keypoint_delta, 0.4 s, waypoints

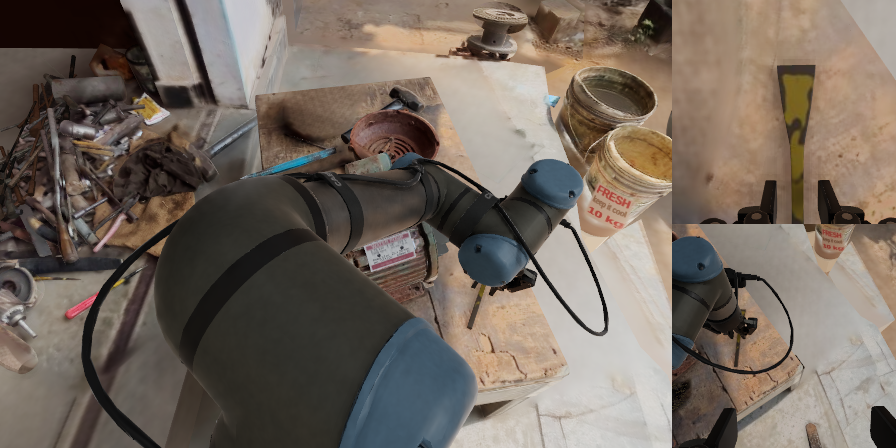R 340 342 108, 20 87 45, 91 0 -40, 87. L 289 758 365, 0 100 0, 89 0 -45, 30. Camera 781, 0 83 56, 100 0 0

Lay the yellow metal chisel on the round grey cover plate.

R500500500496500502504500498 L500511499504501498496501502
